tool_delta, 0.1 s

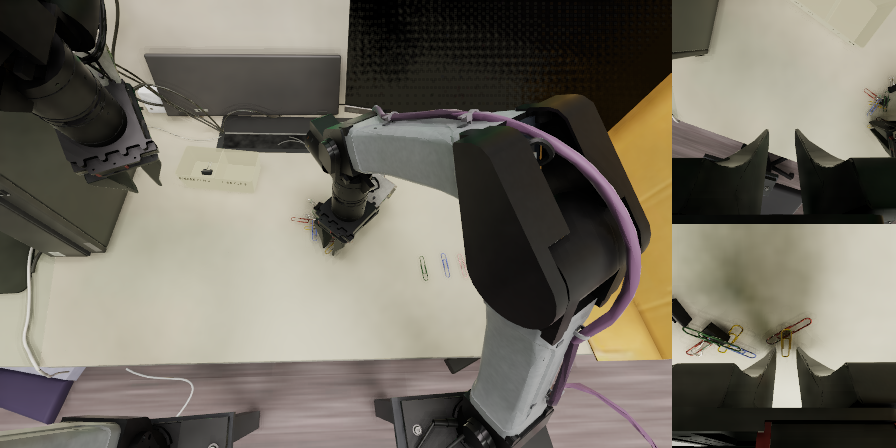R 19 531 250, 1 100 -2, 75 -2 -66, 21. L -239 331 247, -18 92 34, 90 1 44, 27. Camera 544, 4 87 49, 100 -5 0

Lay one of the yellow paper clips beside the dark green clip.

R497500504500500500482 L500500500500500500499
